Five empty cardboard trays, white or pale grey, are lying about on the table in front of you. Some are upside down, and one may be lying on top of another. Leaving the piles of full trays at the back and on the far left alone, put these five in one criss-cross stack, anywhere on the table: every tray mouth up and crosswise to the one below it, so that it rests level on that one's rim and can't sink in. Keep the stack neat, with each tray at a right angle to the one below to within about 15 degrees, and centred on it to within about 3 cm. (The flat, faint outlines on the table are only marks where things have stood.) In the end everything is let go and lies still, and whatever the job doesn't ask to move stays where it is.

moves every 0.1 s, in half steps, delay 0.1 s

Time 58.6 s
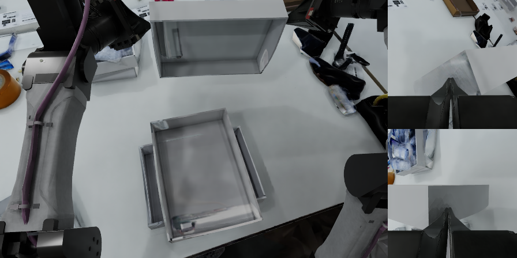C561 R549588369451548573579559514000 L472586364545522586580447471000

R443434391502470513500 L553450410487516494500
R445446404502472513500 L555438411494518494500
R447452405510472514500 L555428398496518492500
R446458400516470516500 L554438385492518491500
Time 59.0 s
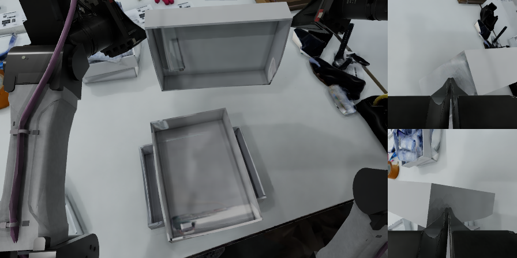C561 R548583359449549571579559516000 L471585356542532585581445480000

R444456389520470515500 L553452376487518489500
R445448400520470515500 L554460400489520488500
R443446393522468516500 L551468403487518487500
R441452386524466516500 L548482398480516485500
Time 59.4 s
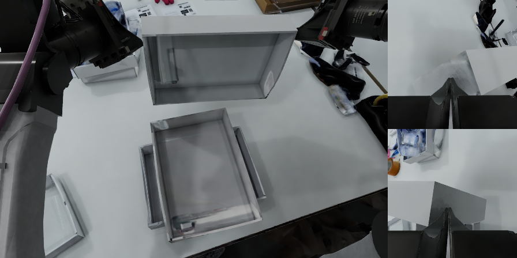C561 R548583350448544574579558521000 L471580343541536584582444484000

R438460374522464518500 L546488391475516486500
R438456368517464518500 L541478389480514485500
R437458366510462516500 L539472387480514483500
R437462370505462516500 L538472390481514481500
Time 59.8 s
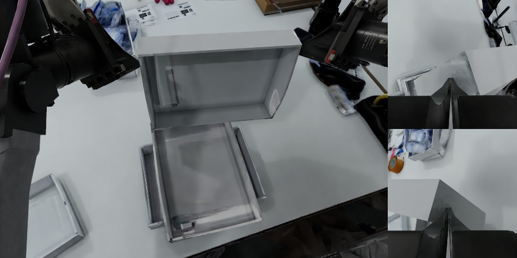C561 R547582338447537576578556527000 L471581329539547579582442494000

R439458373499464515500 L537474392481512481500
R441452373493464515500 L538480390479512480500
R441442378496464513500 L537482394479512480500
R442432382498466514500 L537476394482512479500
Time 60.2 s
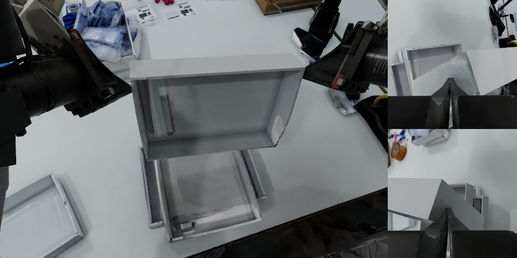C561 R545582324445544571578558524000 L469580314537556574581441504000

R443430380499466515500 L537474394482512477500
R444434381499468516500 L536472398482510477500
R444438383497468516500 L536470398485510476500
R445442385496470518500 L534466402485510476500
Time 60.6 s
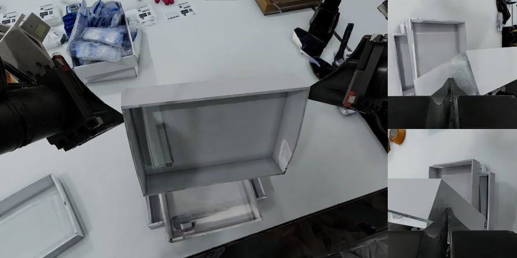C561 R544581312444553564578559520000 L468579299535564568580442514000

R447444392498470518500 L535460406489510475500
R449448412502472520500 L538456430497510476500
R451460425502474520500 L538468443498510474500
R451472431499476521500 L538482447494510475500
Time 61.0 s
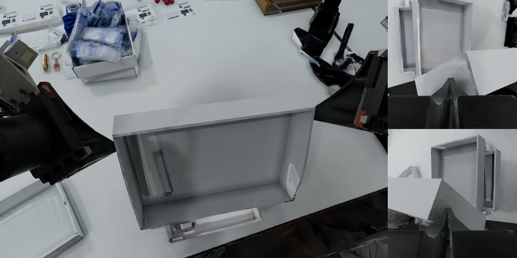C561 R543580302443559557578560517000 L467579288534570563579442521000

R450478433497476522500 L538496449490510473500
R452480436495478522500 L538502456488510473500
R453484438495478522500 L538504462488510473500
R455484443495478522500 L539500464490512473500
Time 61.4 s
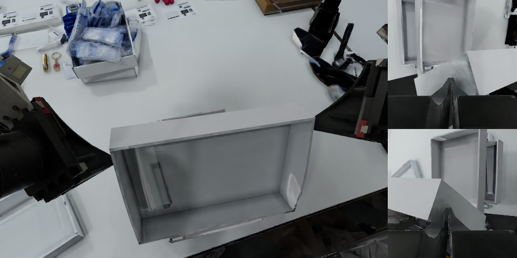C561 R542581298442561554578560516000 L467580283534571561578442524000

R455484445495480522500 L539496464490512473500
R454482447496480524500 L541494465492512472500
R456482448496482524500 L541494465492512472500
R456480448496482524500 L540492467494512473500
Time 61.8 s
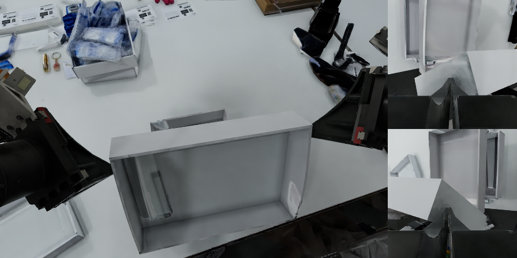C561 R541583296442563551578560515000 L466583281534574558577443528000

R457476450499482523500 L541486471496512473500
R458472455501482523500 L542482476498512474500
R457472457501482523500 L542482476498512474500
R457472457501482523500 L541482478498512474500
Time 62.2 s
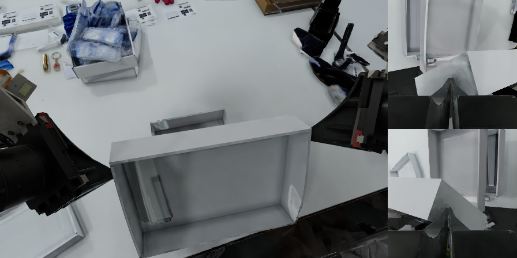C561 R541584295442564550578560515000 L466584280534575557577443529000

R457472457501482523500 L541482478498512474500
R457472457501482523500 L541482478498512474500
R457472457501482523500 L541482478498512474500
R457472458501482523500 L541482478498512474500
R457494471501482523500 L539508490496512473500
R457518484498484525500 L537534502496512473500
R455528496498484525500 L536548520494512473500
R453526503496484524500 L533550528492512474500
R452508493496486524500 L534530519492512474500
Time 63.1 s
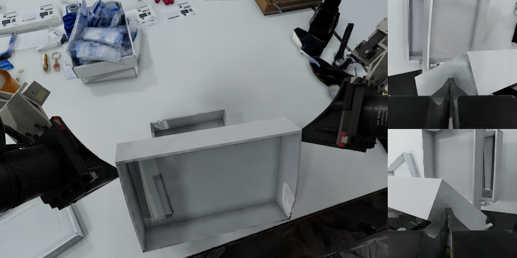C561 R541592299441564549578560516000 L466592284534575556577443530000

R451508501492486525500 L531528527492512474500
R451520514486486525500 L532532538492514474500
R450532526482486523500 L532538544492514474500
R449534534476486522500 L532540549490514473500
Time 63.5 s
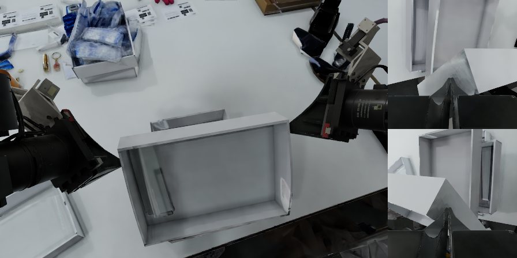C561 R539596306440563549578560517000 L464598291534577555576444531000

R447526539475488519500 L531538552492514472500
R448508525479488518500 L533524540494514473500
R448504523482488517500 L534532532492514472500
R448504525484490518500 L536540531490514472500
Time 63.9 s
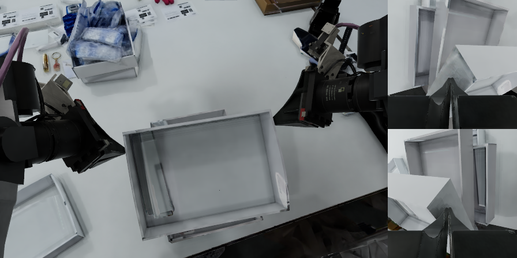C561 R537607316441570540579561509000 L462607300535579551576444535000

R448510525484490518500 L536544531490514472500
R446524522479490518500 L537558527488514473500
R447526520479490518500 L539558523488514473500
R448522519481490519500 L540550519490514472500
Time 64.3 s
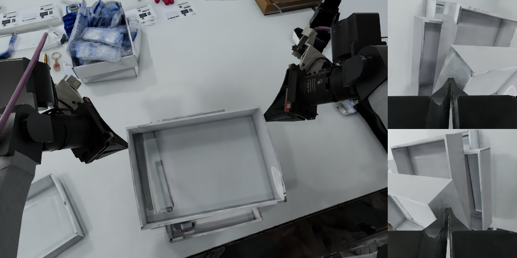C561 R536616322443576532580559502000 L461617307536581547575445537000

R449516508485492520500 L541542511492512472500
R449508500489492522500 L543532504494512473500
R450502492491492522500 L544522500496512473500
R452508484487492521500 L542518499496512473500
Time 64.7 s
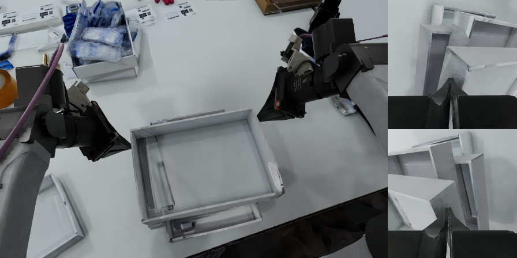C561 R535624327444578527581558498000 L460625310536582545575446538000

R452510480485492520500 L543516497496512473500
R452508478484492522500 L544514495494512473500
R452506478484490522500 L544514495495512475500
R451512477484490522500 L544516495494512475500
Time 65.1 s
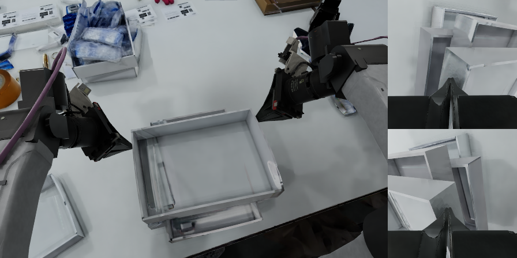C561 R535626328445579526581558497000 L460627311537581545574445538000

R451514477482490522500 L544520495493512477500
R451514476484490522500 L542524495493510477500
R451508476484490522500 L542520495493510477500
R452504474486490523500 L543518491491510476500
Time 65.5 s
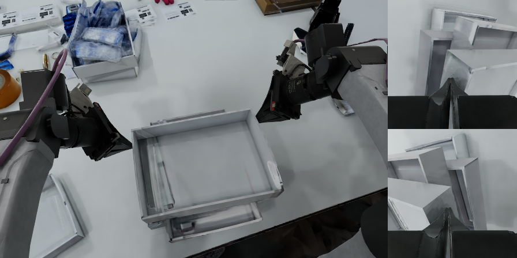C561 R535629328445580524582557495000 L460629312538581545574444538000

R452498474486490523500 L543514491490510478500
R452498474486490523500 L543514491492510479500
R452496474486490523500 L543514491492510479500
R452496474488490523500 L543514491492510479500
R452496474488490523500 L543514491492510479500
R452494474488490523500 L543514491492510479500
R452494474488490523500 L543514491492510479500
R479492487493494515500 L514510490493508483500
R506490500499496508500 L486508491495504490500
R531486514506498502500 L460504493497502497500
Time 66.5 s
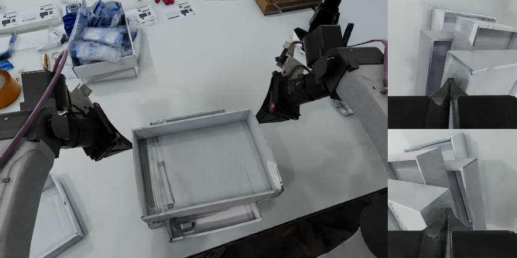C561 R535630328445580524582557495000 L460629312539580545573443538000

R532484517508498502500 L459502495
R536454518510500501500 L456468498
R540428513508500501500 L454440500
R533388515510500501500 L458398505506500502500
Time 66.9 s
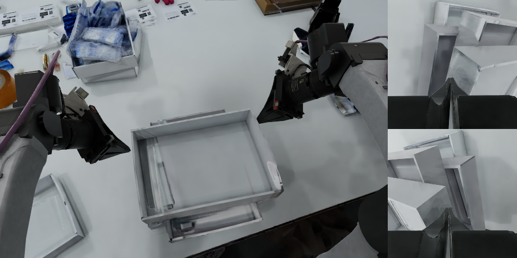C561 R537628328444580521581558494000 L458628310542581541572443539000

R524366516513498500500 L465376510508500502500
R518398516515498501500 L458406486504486508540
R516442516515498501500 L446450459500474513540
R517478506 L447482451492472512540
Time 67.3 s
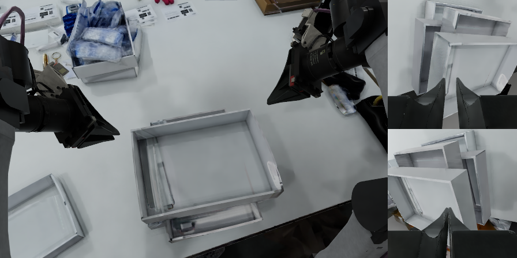C561 R539610330444580524581558496000 L455611310541581543572443539026

R525486502505500497500 L438498444491464516522
R532480498508502494500 L432514444490456518515
R537474489511502491500 L422530436486448518500
R540472480514504490500 L419534431483444520500
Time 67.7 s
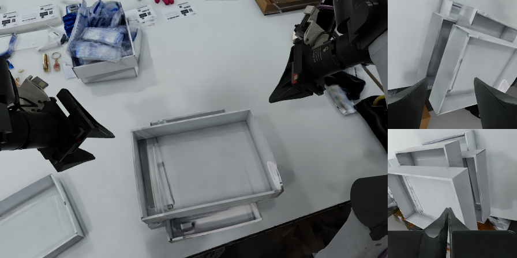C561 R540609330444580523582558496000 L449611302530584545568448552061

R543476478514504488500 L420534430481444519500
R544478476514504488500 L420534430481444519500
R542484482514502488500 L419536431481444519500
R540490488512502489500 L421536432481444519500
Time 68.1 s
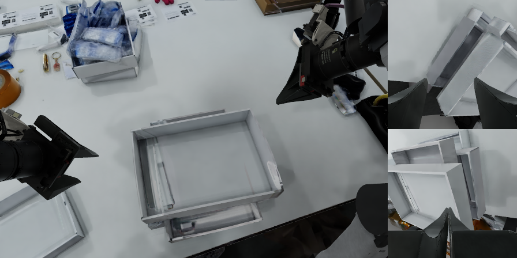C561 R543607328447581526583555497000 L441616293514589542555457572061

R538494487512502489500 L423536433481444519500
R539492485512502489500 L423536433481444519500
R537490483509502490500 L423536433480444521500
R537488483511500491500 L424536431480444521500
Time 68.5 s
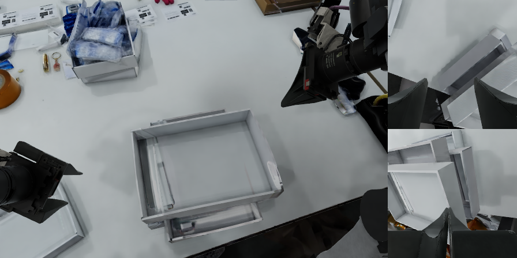C561 R546609327450582527585553497000 L433622284499593536538467586061

R537492483509500490500 L424536431480444521500
R535492482509500490500 L424534429481444519500
R537490483512502489500 L423534426480444521500
R542490482513502487500 L422536422480444521500
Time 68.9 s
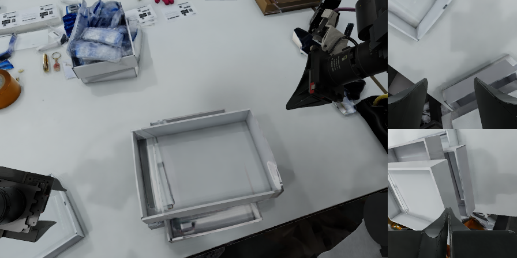C561 R548609325451583527586551498000 L425628276486596525517477596061

R544488483514502488500 L421536419478444522500
R544488483515502486500 L422534418478444522500
R544490483513502487500 L424534416478444522500
R542490482513502487500 L425534414478444522500
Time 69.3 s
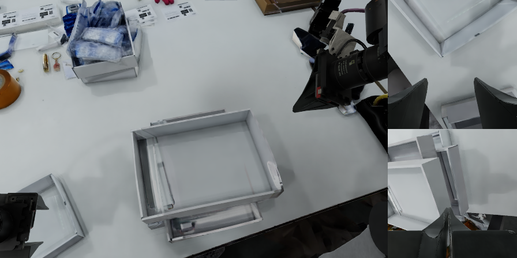C561 R552610324455584530588548499000 L416634267475596511494487599061

R544492483513502487500 L427534413477444524500
R544492483513502485500 L427534413475444524500
R542490482513502485500 L433538417476446522500
R540490481513502487500 L439538423477450520500
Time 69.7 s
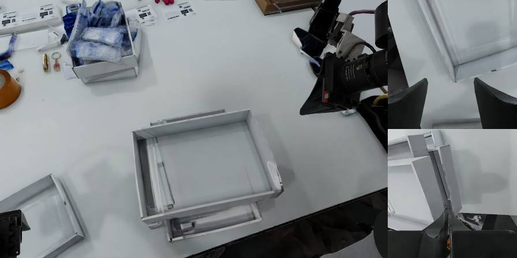C561 R556610323458584533590545500000 L407640257467594496470493595061

R535490484510502489500 L450536433478458516500
R532490485509502490500 L462538443479468512500
R529492488509502490500 L469536452482476511500
R529492488509502490500 L476536456482480509500
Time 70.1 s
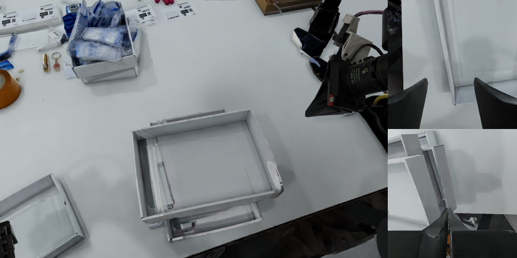C561 R558610322460585535591542501000 L402645252464592485454496589061

R527490488509502492500 L480532458485482508500
R525488487509502492500 L480528458485484506500
R523488487509502492500 L481524460485486506500
R523488489509502492500 L483524461485486506500
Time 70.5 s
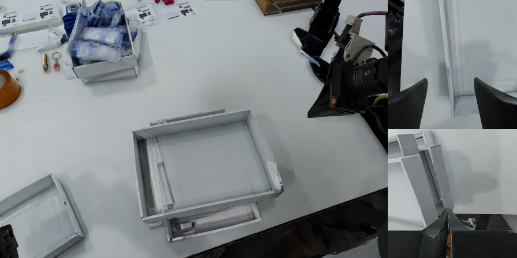C561 R559611321461585536591541501000 L400649251463591482449497586061

R523488489509502492500 L483526461485486506500
R525490489507502492500 L483522461485488506500
R523490489506502494500 L485518463486490504500
R521488488506502494500 L487512464486492504500
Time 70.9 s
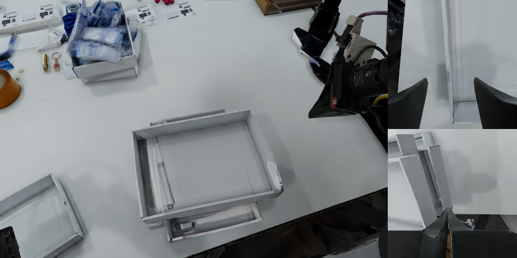C561 R560611321462585537592540501000 L400652250463591480447497585061

R520488490506502494500 L486510466488492504500
R518488489506502494500 L488508467488492504500
R516490490506502496500 L488508467489492503500
R509494492 L488508467487492502500
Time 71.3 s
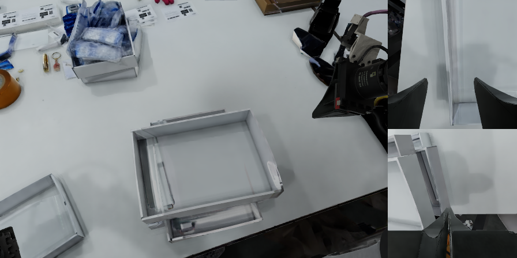C561 R562610320464585539592539501000 L399652249463590479446497584061

R505500497 L490506472489494503500
L495504482491498501500
L499500489
L500500494
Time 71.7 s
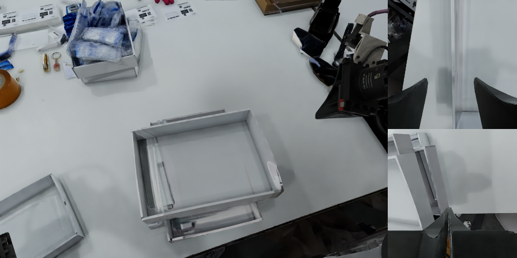C561 R563609319465585540593538502000 L398653246462589474444500583061

hold
hold
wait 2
L496530505
L493560508
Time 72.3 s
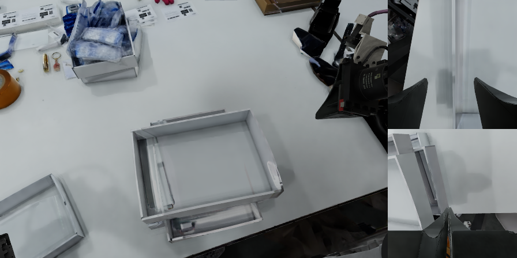C561 R563609319465585540593538502000 L397653246462588473443500582061

L493566508
L497564503
L497562503
L500554500
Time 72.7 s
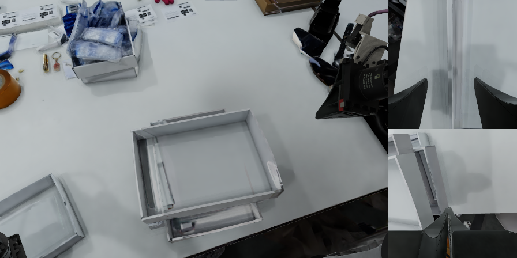C561 R563609320465585540593538502000 L396664247462588473443501582061

L503542499
L499520502502500501460
L498508506504500501460
L496502505504500501460
